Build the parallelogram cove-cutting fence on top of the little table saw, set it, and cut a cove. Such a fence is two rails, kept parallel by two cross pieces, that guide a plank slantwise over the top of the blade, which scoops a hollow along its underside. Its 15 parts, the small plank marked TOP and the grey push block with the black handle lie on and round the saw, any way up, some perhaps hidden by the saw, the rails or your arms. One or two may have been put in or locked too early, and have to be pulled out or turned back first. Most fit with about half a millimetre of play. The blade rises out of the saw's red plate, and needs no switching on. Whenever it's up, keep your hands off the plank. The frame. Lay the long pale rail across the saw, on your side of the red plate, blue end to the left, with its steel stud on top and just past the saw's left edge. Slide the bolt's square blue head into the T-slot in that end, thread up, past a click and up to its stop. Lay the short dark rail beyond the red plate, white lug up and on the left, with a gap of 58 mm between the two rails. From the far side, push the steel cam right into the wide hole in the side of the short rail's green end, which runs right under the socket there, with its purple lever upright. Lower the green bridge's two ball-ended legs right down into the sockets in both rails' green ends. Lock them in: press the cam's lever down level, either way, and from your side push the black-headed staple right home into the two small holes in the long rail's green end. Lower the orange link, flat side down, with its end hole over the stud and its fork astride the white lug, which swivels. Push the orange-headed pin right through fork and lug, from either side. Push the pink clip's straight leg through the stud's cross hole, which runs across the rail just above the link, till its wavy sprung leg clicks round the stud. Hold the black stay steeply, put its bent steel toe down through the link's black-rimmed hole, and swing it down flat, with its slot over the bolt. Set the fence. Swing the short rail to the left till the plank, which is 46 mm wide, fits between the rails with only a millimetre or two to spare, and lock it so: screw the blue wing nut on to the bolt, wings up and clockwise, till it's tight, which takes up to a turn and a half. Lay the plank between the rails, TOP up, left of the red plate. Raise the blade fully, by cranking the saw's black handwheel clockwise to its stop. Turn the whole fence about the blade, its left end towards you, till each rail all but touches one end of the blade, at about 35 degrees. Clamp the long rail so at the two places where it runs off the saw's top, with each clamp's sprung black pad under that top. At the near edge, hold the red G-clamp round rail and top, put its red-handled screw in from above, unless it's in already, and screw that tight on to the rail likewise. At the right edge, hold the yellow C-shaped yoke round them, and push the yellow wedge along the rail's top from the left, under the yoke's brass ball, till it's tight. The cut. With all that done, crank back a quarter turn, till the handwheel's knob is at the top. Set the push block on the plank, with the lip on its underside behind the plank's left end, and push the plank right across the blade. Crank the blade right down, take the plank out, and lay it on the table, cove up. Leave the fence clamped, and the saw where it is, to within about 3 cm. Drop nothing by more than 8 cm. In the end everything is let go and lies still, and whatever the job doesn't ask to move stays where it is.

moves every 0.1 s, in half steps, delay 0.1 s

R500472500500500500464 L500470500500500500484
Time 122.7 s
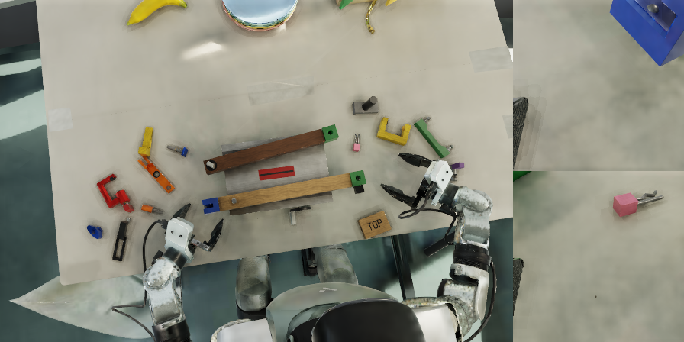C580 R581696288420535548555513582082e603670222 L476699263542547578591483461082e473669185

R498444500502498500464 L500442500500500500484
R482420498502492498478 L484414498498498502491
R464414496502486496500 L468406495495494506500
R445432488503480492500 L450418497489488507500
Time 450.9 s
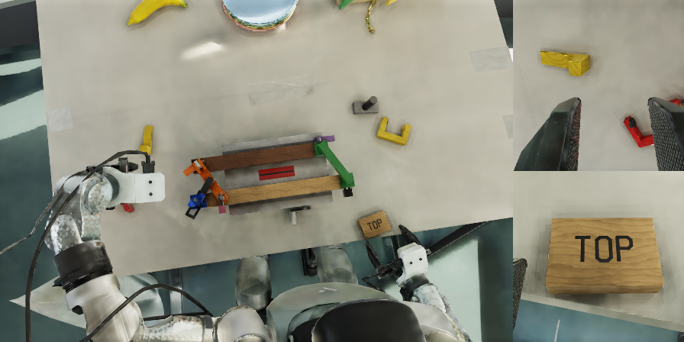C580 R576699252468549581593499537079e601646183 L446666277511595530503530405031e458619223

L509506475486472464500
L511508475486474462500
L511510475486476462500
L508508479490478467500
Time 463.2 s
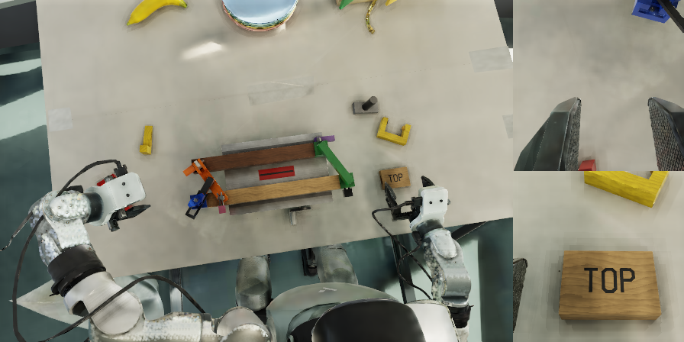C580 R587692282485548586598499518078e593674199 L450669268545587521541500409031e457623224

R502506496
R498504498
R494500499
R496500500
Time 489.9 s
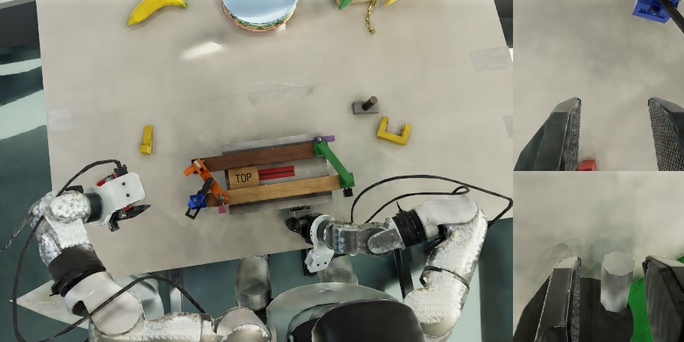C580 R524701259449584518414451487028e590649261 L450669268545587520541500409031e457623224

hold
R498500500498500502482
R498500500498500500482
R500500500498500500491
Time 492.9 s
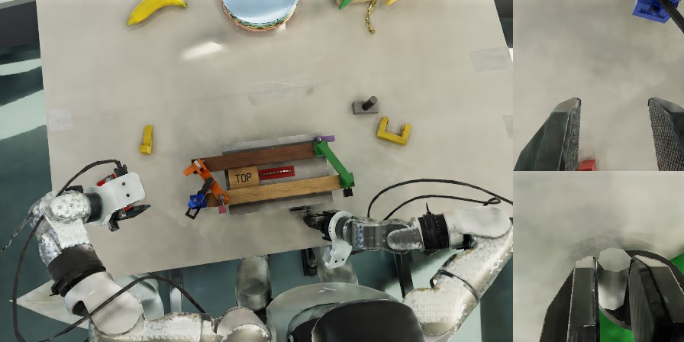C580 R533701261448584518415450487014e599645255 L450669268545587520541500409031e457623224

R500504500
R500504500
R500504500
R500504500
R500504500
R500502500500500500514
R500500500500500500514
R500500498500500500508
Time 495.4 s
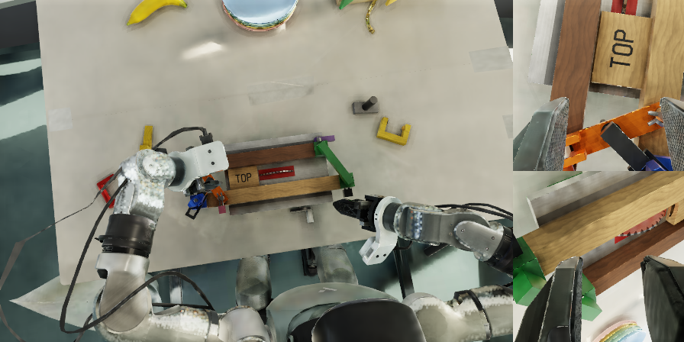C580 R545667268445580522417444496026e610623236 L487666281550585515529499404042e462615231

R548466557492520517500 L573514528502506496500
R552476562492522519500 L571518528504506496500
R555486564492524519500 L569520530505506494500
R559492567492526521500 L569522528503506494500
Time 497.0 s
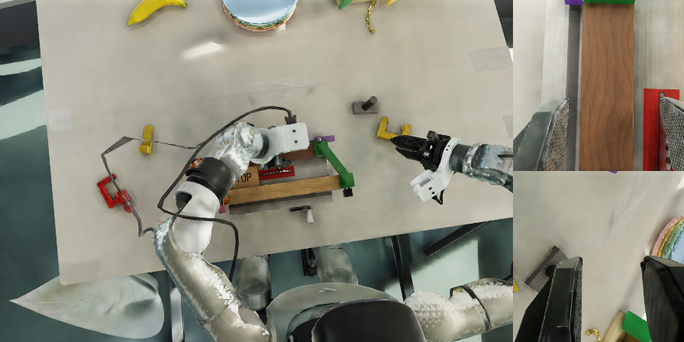C580 R572667298435568535440426531026e609628241 L522681294555583508517498401042e479622253

R514488522503508508500 L517494512504502498500
R512488519503508508500 L517496512
R506488515503506506500 L511494509
R505488511503504506500 L505490507
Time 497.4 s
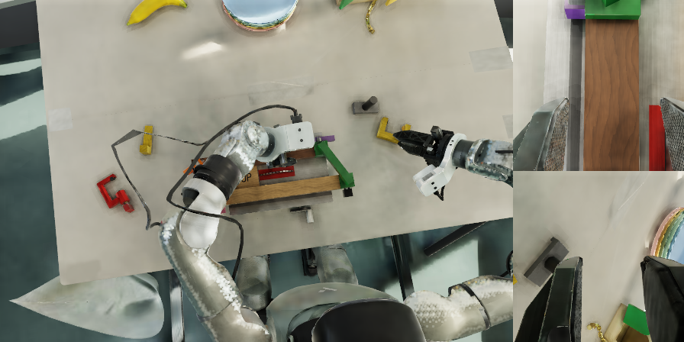C580 R573667300435567537442425533026e608629243 L524682295555583508516499401042e481623254

R503488508503504506500 L504488504
R503488506502504504500 L504488504
R503488506 L504488504
R503488506 L504488504
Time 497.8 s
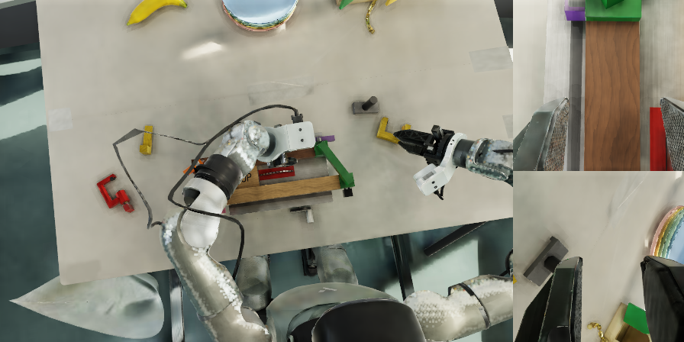C580 R573667300435566537443425533026e608629243 L524682295555583508516499401042e481623254

R503488506504504504500 L502490504
R502490504 L502494504
R500492504 L502496502
hold
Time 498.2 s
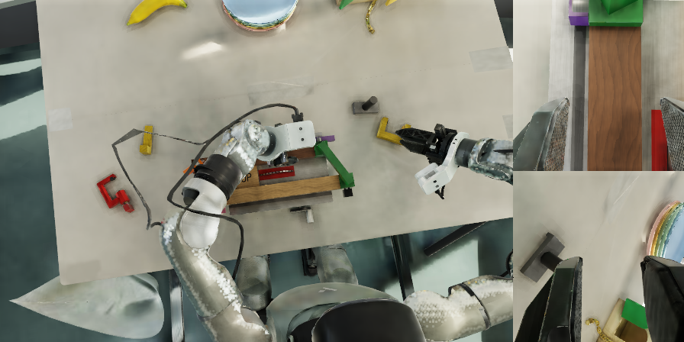C580 R574666301434565538444424533026e608629243 L524681295556583509516500401042e481623254

hold
hold
hold
L506512501
L512524503
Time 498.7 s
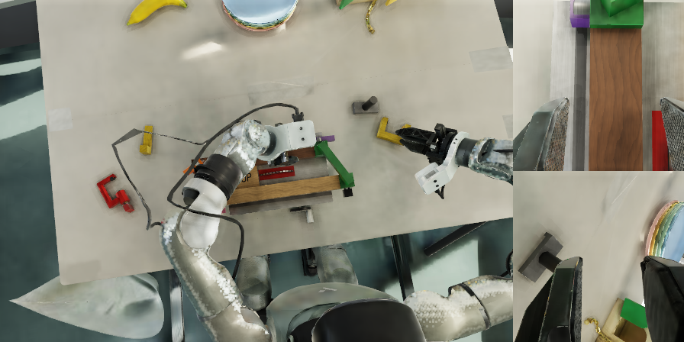C580 R574665301434565538445424533026e608629243 L525681295556583509516500401042e481623255

L516530504
L514528503500500498500
L510520503
L508518503
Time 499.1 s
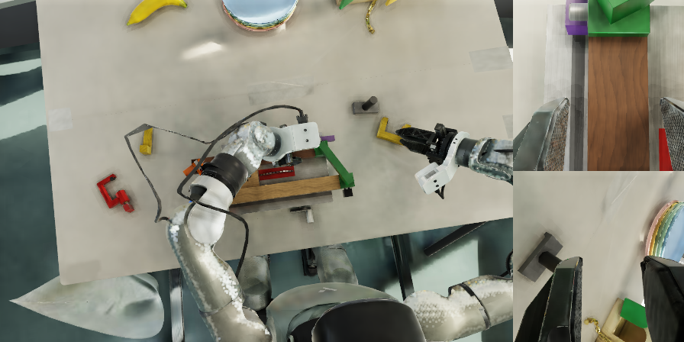C580 R574665301434565538445424533026e608629243 L527685296556582509516500401042e483626256

L508516503
L506518501
L506516501
L508518501
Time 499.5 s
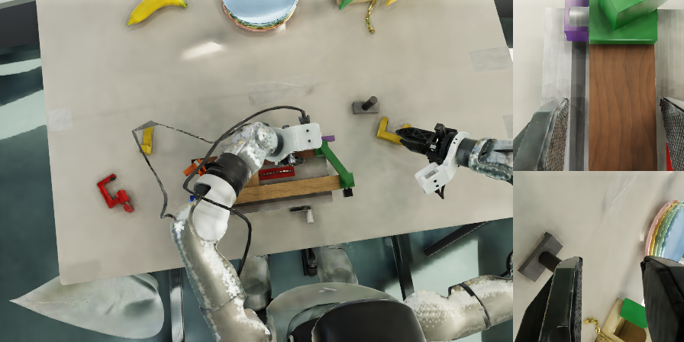C580 R574665301434565538445424533026e608629243 L529688296556582509516500401042e484628257

L508516501
L504510500
L500506500
L498504498
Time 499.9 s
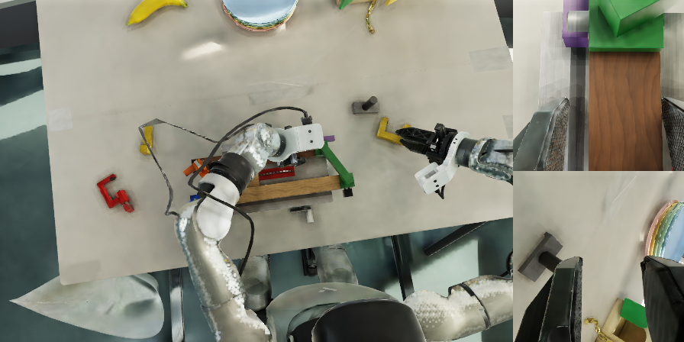C580 R574665301434565538445424533026e608629243 L530689296556582509516500401042e485629257

L498504498
L498504498
L498504498
L498504498
hold
L500502500500500500460
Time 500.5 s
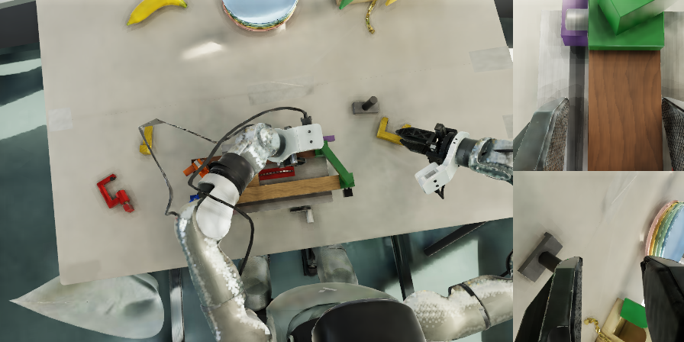C580 R574665301434565538445424533026e608629243 L530690296557582509516500401042e485629257

L500500500500500500460
L498500502502498500471
L498500500502498500470
L500500500500500500470
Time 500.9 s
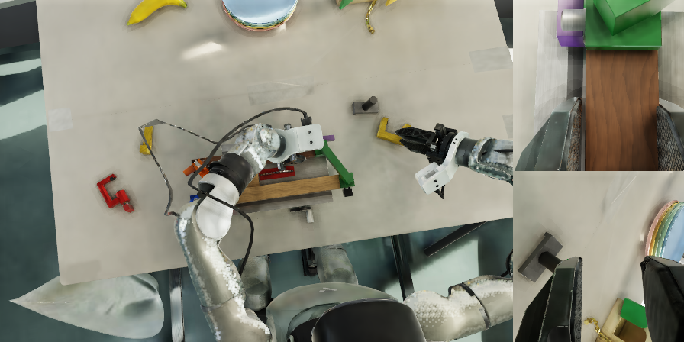C580 R574665301434565538445424533026e608629243 L530690296557582509516500401030e485629257

hold
hold
hold
hold
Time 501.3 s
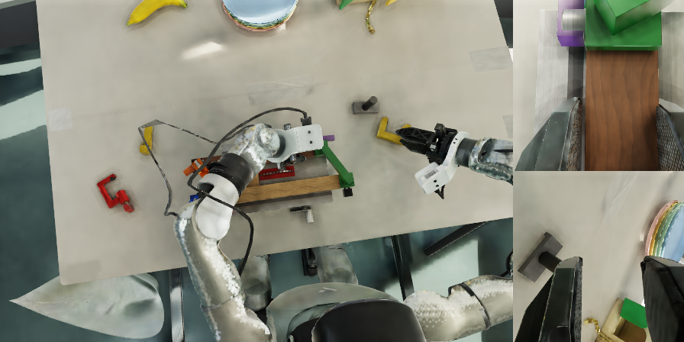C580 R574665301434565538445424533026e608629243 L530690296557582509516500401030e484629257

L493500505500488500490
L489500513500476500490
L486500517500466500490
L484500516500464500490
L484500514498464500490
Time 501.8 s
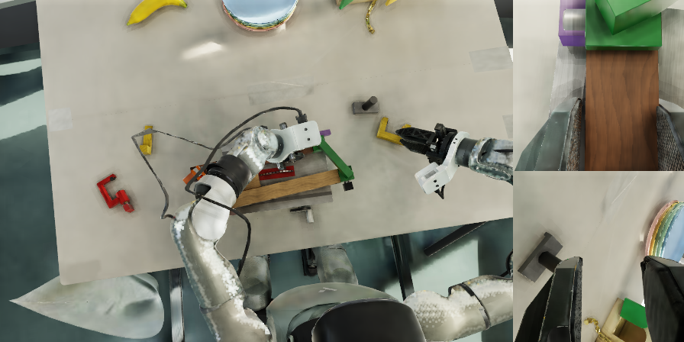C580 R574665301434565538445424533026e608629243 L528690298555582517528501404030e483628257

L484500514498464500490
L482500516498464500490
L480500514500464500490
L487500509500478500490
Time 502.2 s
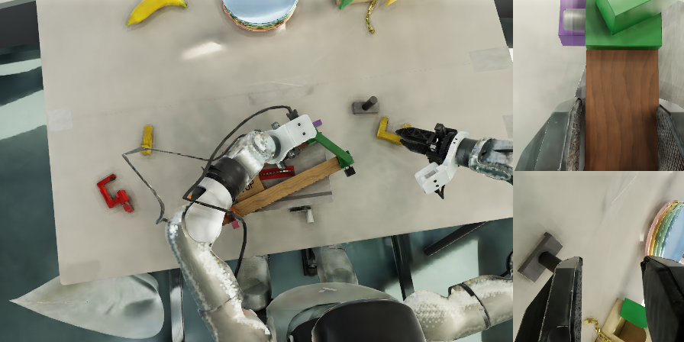C580 R574665301434565538445424533026e608629243 L526690301550582528548501412030e481628256

L491500505498480498490
L489500507498478498490
L489500505498478498490
L489500505498476498490e483516494
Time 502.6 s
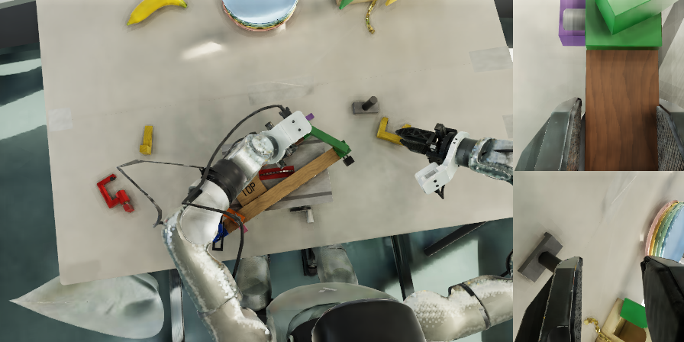C580 R574665301434565538445424533026e608629243 L523690303546582535559501419030e480627255

L489500505500474498490e481520494
L492498503500478500490
L498500498500490500490
hold
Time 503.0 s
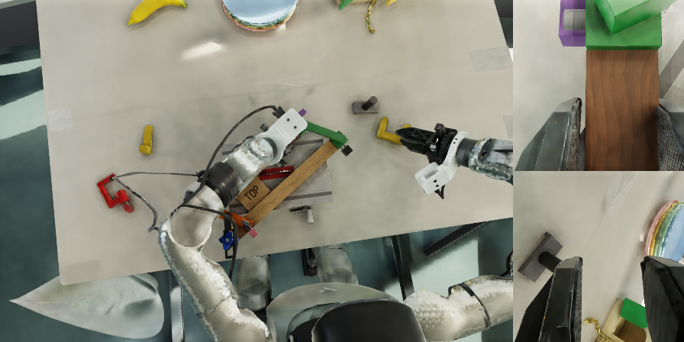C580 R574665301434565538445424533026e608629243 L521690304541582541569501428030e478629254

hold
hold
hold
hold
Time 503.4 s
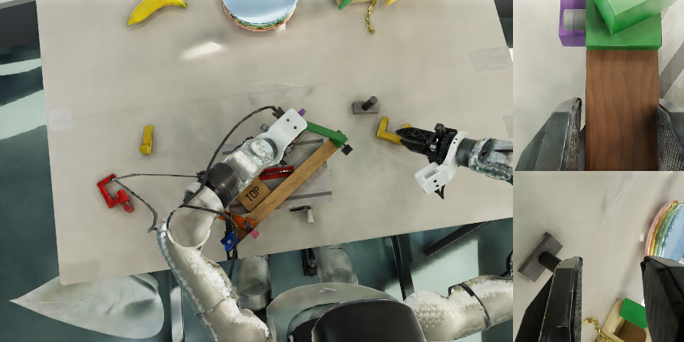C580 R574665301434565538445424533026e608629243 L521690304541581541570501429030e477630254

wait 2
L498500502
L496500502498498500490
L496500502
L496500502
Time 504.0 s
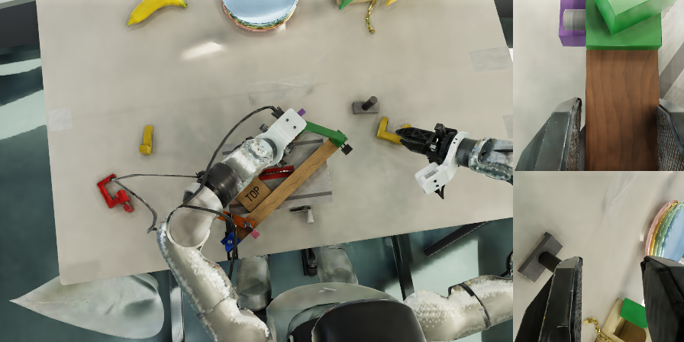C580 R574665301434565538445424533026e608629243 L521690304541581541571501429030e477630254

hold
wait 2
L498500500500500500514
L498500500500500500512
L500500500500500500510
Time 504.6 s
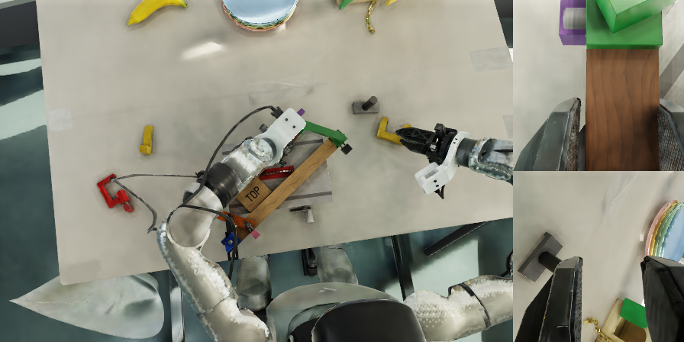C580 R574665301434565538445424533026e608629243 L521690304540582541571500430036e477630254

L504498500
L504500500
L504500498
L504500498
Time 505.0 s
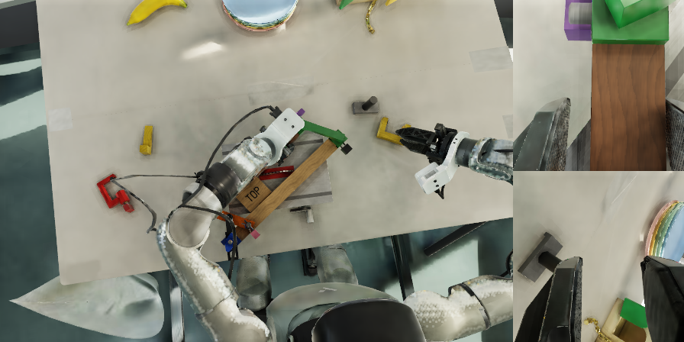C580 R574665301434565538445424533026e608629243 L520690304540582541571500430041e477630254

hold
hold
hold
L493476491500500500524
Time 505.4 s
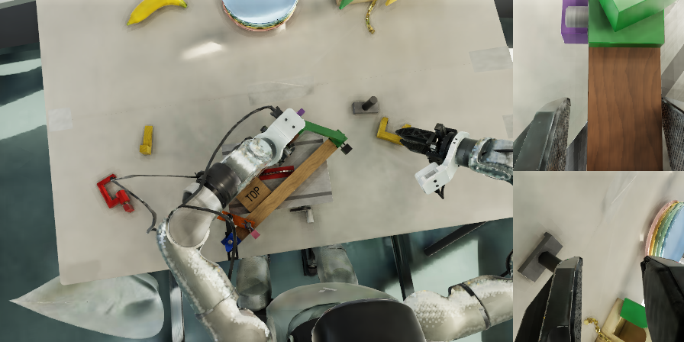C580 R574665301434565538445424533026e608629243 L521690304540582541571500430041e477629254

L484450482500500500524
L480432478499496494514
L486432478497492488500
L489448487496484477500e465500472
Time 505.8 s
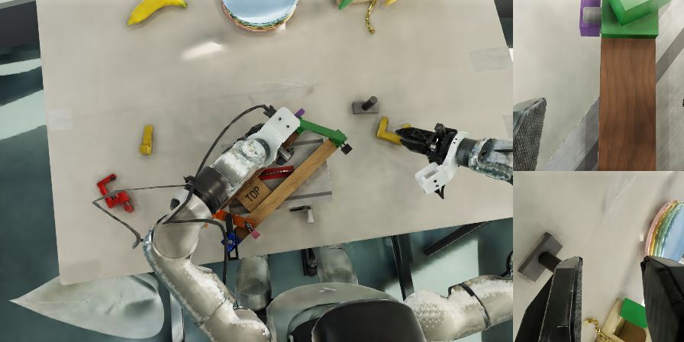C580 R574665301434565538445424533026e608629243 L517681302541581543573500431065e473625250

L488462497495478471500e467518474
L475474507497472470500
L462478512499468474500
L445486510498464478500
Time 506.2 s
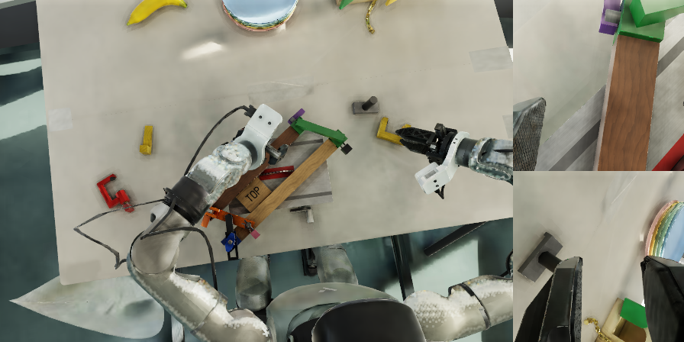C580 R574665301434565538445424533026e608629243 L512676302545576547582487444065e467627245

L435490507498462480500
L427490502500464486500
L428484500501466490500
L448480500503476492500
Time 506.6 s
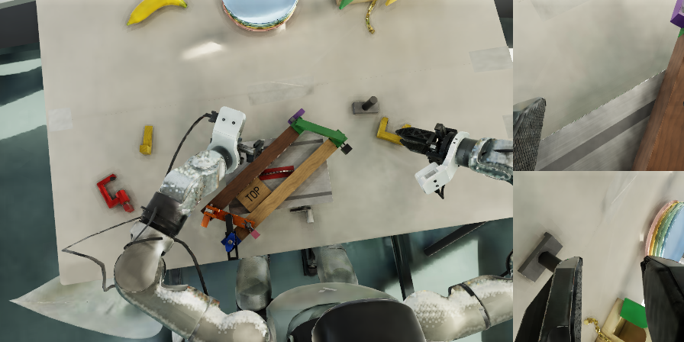C580 R574665301434565538445424533026e608629243 L498677302539573556591477466065e461632238

L446480494501478494500
L436480493500474496500
L433486489498474498500
L433482487500474500500
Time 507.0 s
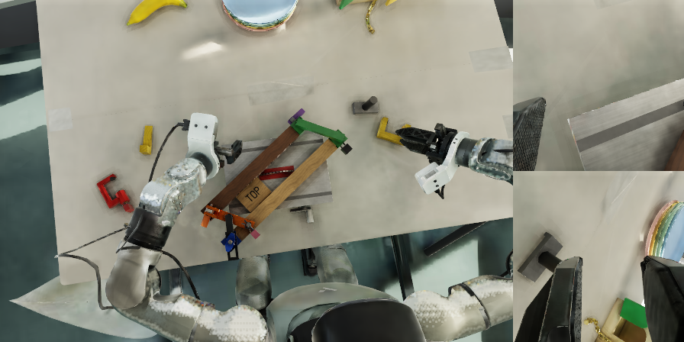C580 R574665301434565538445424533026e608629243 L487677300531574560595475482065e457636232

L427478484502474502500
L426482480502474502500
L426478478502474502500
L426482474500474504500
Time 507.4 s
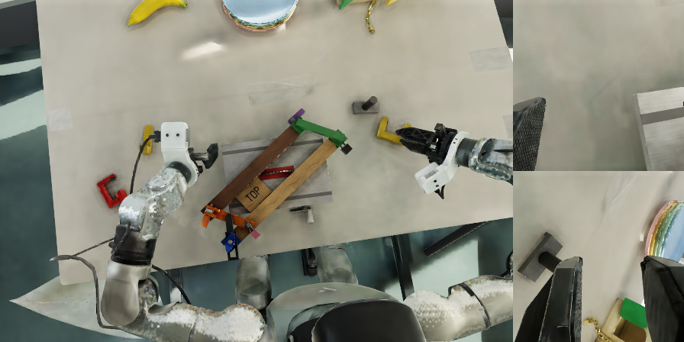C580 R574665301434565538445424533026e608629243 L474677297519575563597476499065e455639225

L429482472500476504500
L429484470499478506500
L429486466499478508500
L431488464497478508500e495500467
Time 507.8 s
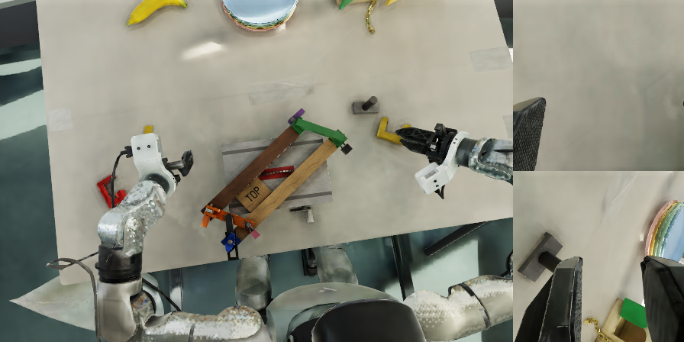C580 R574665301434565538445424533026e608629243 L460677291507577563597479515065e454640219

L434496463497478508500
L432504462497478508500
L434508463499480510500
L439512467501480510500e501522472
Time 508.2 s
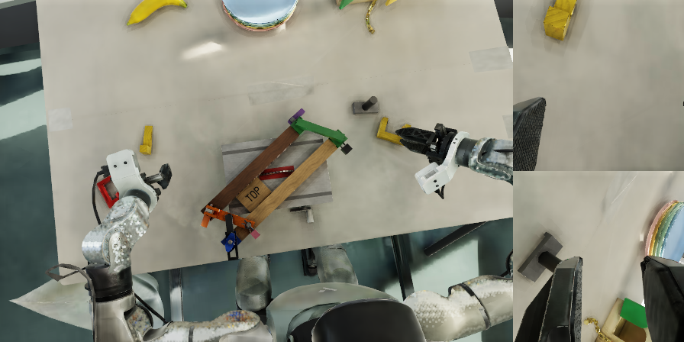C580 R574665301434565538445424533026e608629243 L449680283495581559594483530065e453641213

L441520466501482512500e503534474
L444526464499484512500
L440532459494484515500
L446534462497484514500
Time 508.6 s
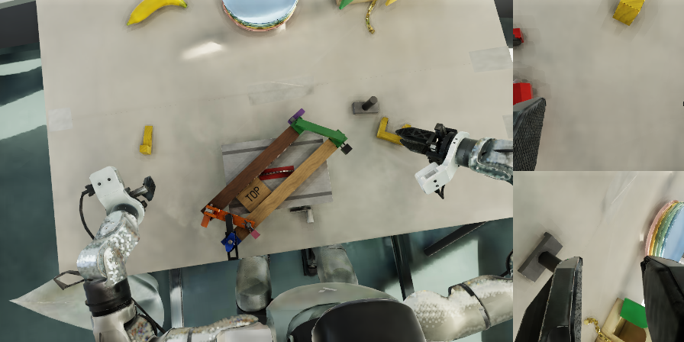C580 R574665301434565538445424533026e608629243 L439685276485581557590488541065e453645208

L450534464497484512500
L464520476497490510500
L470516481497494508500e505516492
L472518479497494508500e505516492
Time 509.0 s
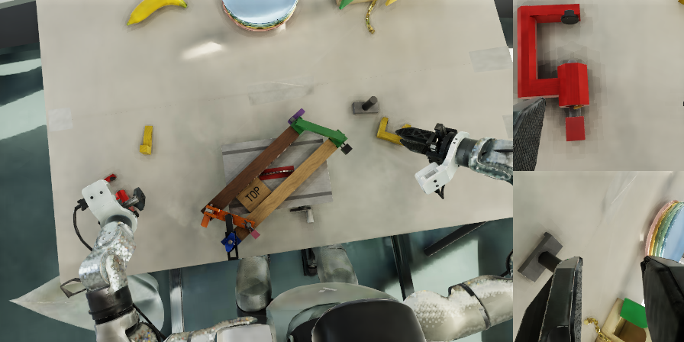C580 R574665301434565538445424533026e608629243 L431691271476581553587493549065e454648205

L472520477495494508500
L476514481497494508500
L480512484497494506500
L486512484498496504500
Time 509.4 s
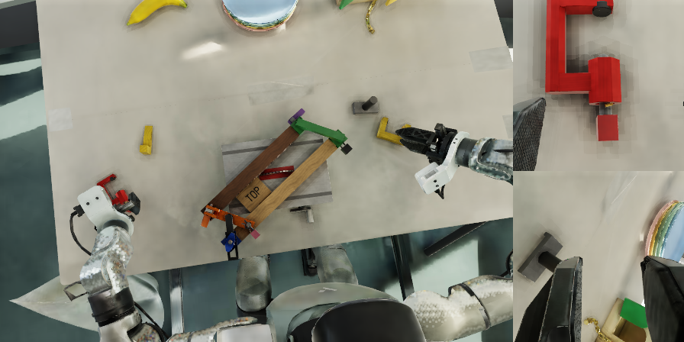C580 R574665301434565538445424533026e608629243 L428694268472581551585496553065e455650204

L485510486
L487512487496498504500
L485512486495498506500
L490512485496498504500
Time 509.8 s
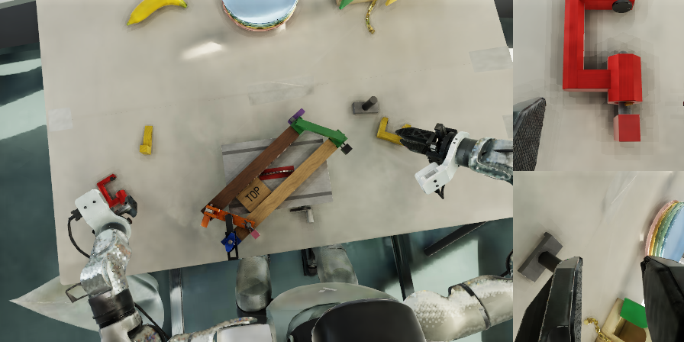C580 R574665301434565538445424533026e608629243 L425696266470581550584497555065e455651203

L493506489
L497504492
L499502494
L499500494
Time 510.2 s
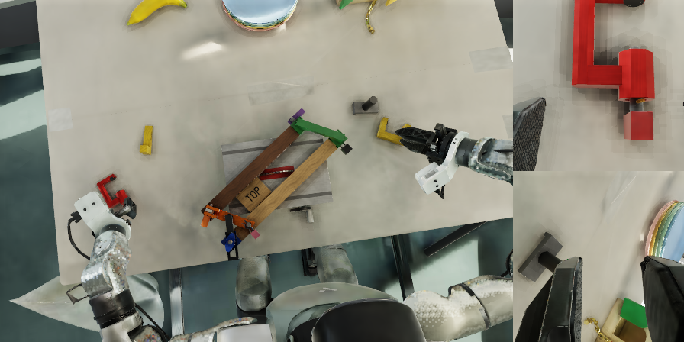C580 R574665301434565538445424533026e608629243 L425697266469581550583498556065e455651203

L499500494
L498500496
hold
hold
hold
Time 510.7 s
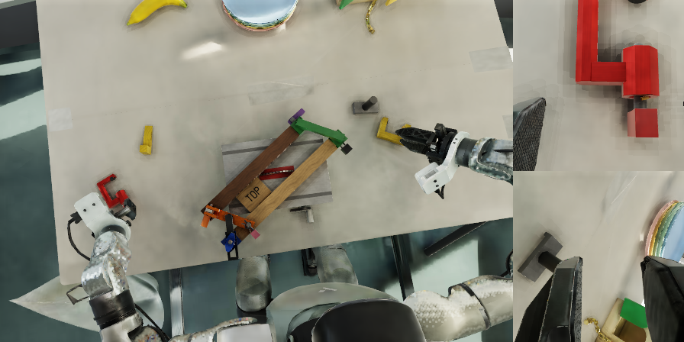C580 R574665301434565538445424533026e608629243 L424697265468581549583498556065e455651203

hold
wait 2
L496512504
L493522509500502502500
L491528513
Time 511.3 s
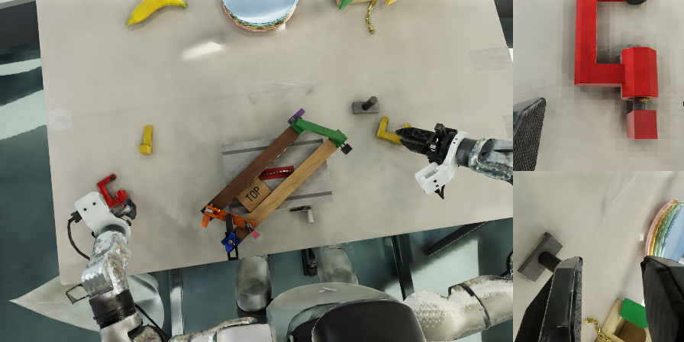C580 R574665301434565538445424533026e608629243 L424698266468581549584499555065e455652203

L491530511
L493524507
L493520505
L495518506
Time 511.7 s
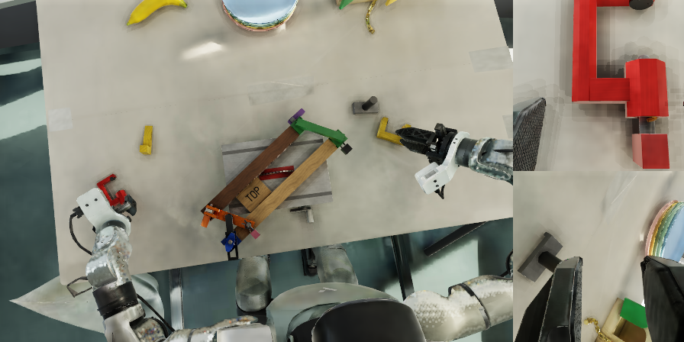C580 R574665301434565538445424533026e608629243 L423702268468581549584500554065e455653206

L495516508
L495518508
L495518510
L497516508
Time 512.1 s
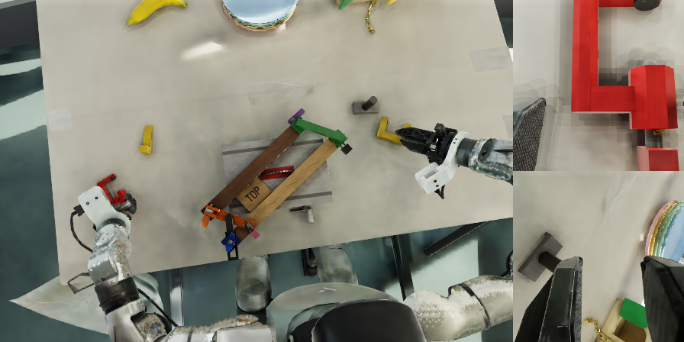C580 R574665301434565538445424533026e608629243 L422704269468581549584500554065e456654208

L500510504
L502506502
L502502502
L502502502
